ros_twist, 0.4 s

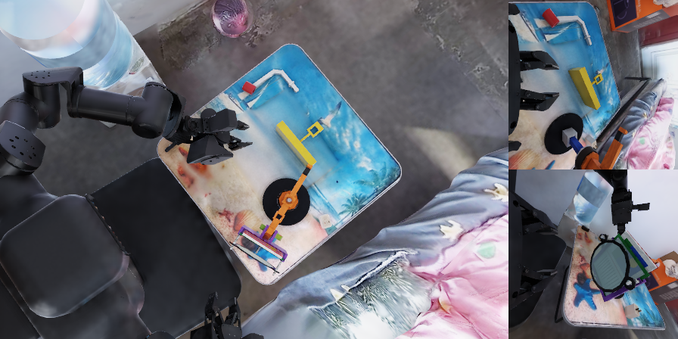R 127 -247 149, 50 71 -49, 37 -69 -62, 59. L 454 68 134, 62 -41 -67, -50 -86 6, 40. Camera 313 -153 1497, 7 9 -99, 78 -62 0

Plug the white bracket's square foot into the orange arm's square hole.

right_twist: {linear: {x: 0.000, y: 0.000, z: 0.000}, angular: {x: 0.00, y: 0.00, z: 0.00}}
right_gripper: {position: 0.060}
left_twist: {linear: {x: 0.036, y: 0.035, z: -0.023}, angular: {x: 0.01, y: 0.04, z: 0.15}}
left_gripper: {position: 0.040}
